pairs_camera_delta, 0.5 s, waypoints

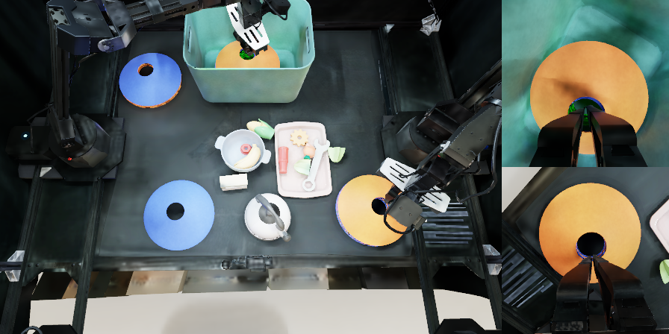R 333 82 722, -15 47 87, -79 -59 18, 0. L -7 -324 835, 9 25 97, 49 84 -26, 0. Camera 814, 1 -31 -95

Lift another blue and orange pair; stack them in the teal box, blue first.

R: position x=+1 y=+1 z=+3 rotation rx=+0.2 ry=+0.1 rz=-0.1 | L: position x=+0 y=+1 z=+2 rotation rx=-0.1 ry=-0.1 rz=+0.1
